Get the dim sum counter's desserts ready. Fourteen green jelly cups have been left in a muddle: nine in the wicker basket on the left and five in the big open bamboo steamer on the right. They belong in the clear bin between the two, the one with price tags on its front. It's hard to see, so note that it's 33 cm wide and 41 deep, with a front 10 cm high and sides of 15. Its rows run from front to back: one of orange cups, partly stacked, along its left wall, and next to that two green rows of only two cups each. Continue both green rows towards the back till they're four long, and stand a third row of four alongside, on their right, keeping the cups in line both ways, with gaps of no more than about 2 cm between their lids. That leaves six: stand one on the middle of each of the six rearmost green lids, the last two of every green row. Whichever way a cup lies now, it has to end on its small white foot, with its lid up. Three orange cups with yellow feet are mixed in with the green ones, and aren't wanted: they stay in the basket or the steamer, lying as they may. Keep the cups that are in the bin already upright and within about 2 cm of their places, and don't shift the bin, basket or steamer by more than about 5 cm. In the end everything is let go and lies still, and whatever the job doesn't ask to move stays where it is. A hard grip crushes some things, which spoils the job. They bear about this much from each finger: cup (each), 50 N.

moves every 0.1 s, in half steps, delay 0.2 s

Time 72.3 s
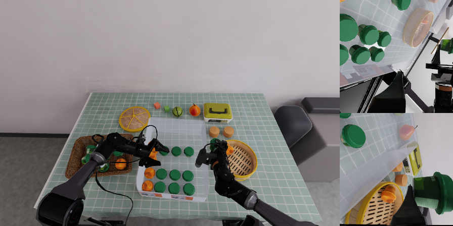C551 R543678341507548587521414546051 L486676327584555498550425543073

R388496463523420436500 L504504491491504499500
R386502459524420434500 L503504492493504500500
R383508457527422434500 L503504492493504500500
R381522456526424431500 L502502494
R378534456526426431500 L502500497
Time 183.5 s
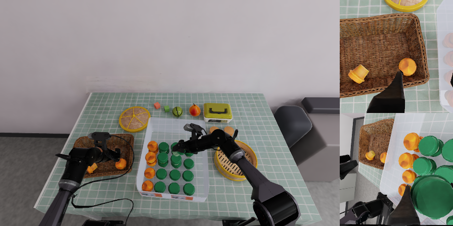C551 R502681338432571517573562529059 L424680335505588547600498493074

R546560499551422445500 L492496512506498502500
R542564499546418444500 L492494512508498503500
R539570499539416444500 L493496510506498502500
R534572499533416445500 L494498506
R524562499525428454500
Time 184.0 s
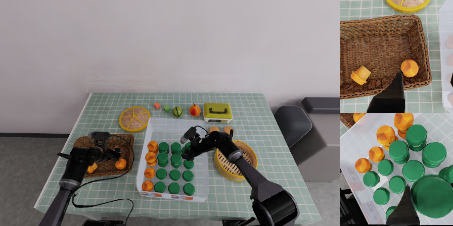C551 R512690339452586517557516580059 L424680336504587549600500493074

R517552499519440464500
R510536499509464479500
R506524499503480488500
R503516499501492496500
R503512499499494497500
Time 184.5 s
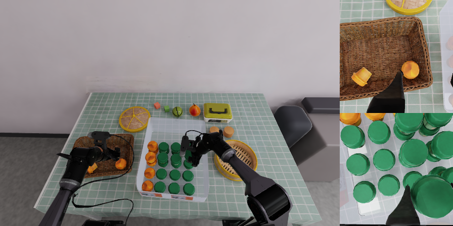C551 R515699339467593514521493597059 L423680336503587549600500493074

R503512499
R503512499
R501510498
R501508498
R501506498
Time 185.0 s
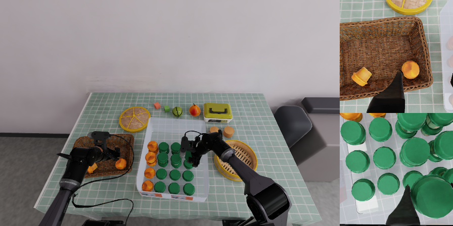C551 R515700339468594513518493598059 L423680336503587549600500493074

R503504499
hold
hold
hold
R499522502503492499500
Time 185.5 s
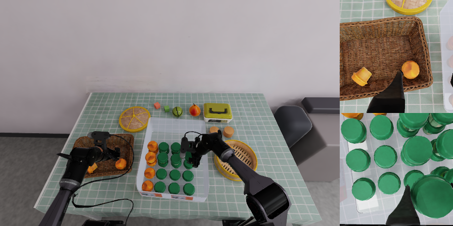C551 R516700338468594512517493598059 L423680336503587549600500493074

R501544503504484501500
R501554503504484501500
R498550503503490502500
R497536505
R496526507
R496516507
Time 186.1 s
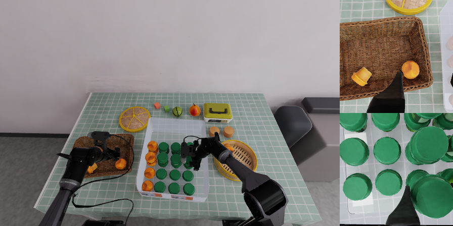C551 R516709338468594511508492599059 L423680336503587549600500493074

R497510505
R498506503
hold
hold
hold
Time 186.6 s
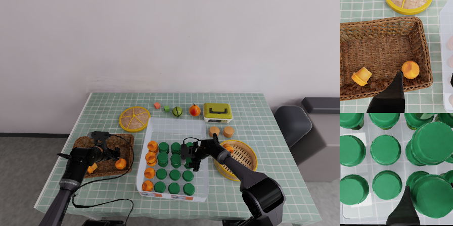C551 R516713338468594511507491599059 L423680336503587549600500493074

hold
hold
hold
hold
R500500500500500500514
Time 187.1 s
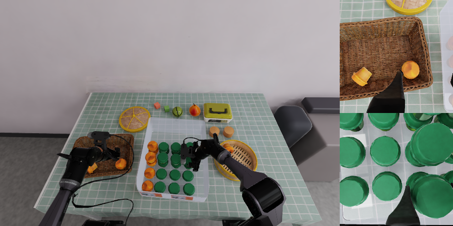C551 R515713338467594511508491599059 L423680336503587549600500493074

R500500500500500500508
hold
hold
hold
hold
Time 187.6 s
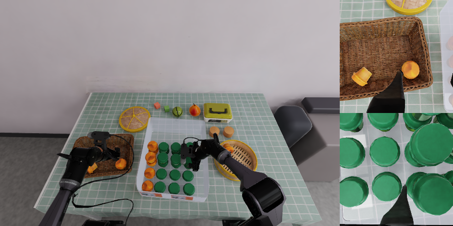C551 R515713338467594511509491599067 L423680336503587549600500493074

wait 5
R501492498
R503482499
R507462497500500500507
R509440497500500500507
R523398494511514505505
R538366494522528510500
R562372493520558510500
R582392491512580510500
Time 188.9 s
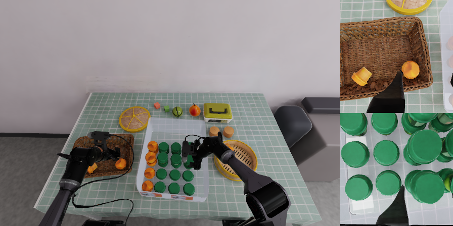C551 R517703337465593514513490599073 L423680336503587549600500493074

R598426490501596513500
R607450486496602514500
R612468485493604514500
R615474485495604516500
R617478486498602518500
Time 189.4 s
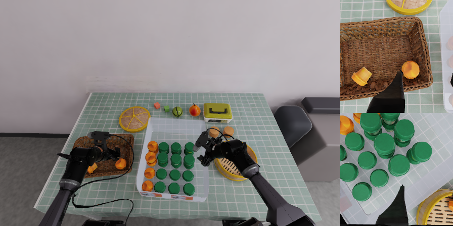C551 R533685337473589538565488575074 L423680336503587549600500493074

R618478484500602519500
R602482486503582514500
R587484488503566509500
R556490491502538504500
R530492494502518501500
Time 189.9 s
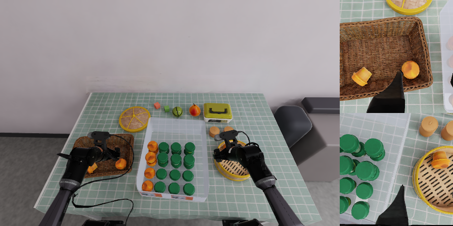C551 R555681335493587548599499517074 L423680336503587549600500493074

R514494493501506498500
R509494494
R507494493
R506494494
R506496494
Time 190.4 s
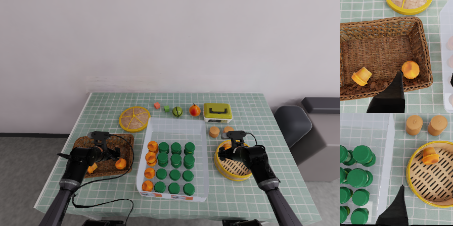C551 R559681334497587549600501506074 L423680336503587549600500493074

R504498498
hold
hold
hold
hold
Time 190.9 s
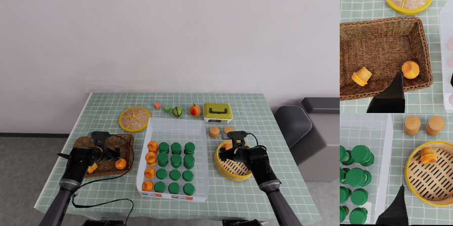C551 R560680334498587549600499505074 L423680336503587549600500493074

hold
hold
hold
hold
hold
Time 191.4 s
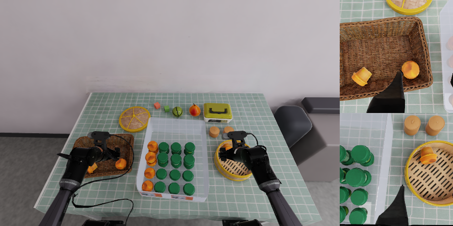C551 R560680334498587549600499505074 L423680336503587549600500493074

hold
hold
hold
hold
hold
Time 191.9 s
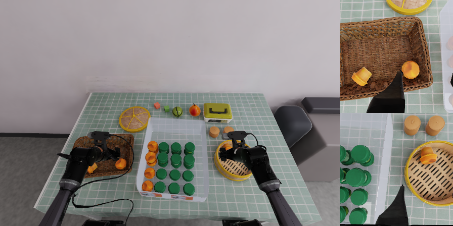C551 R560680334498587549600499505074 L423680336503587549600500493074

done
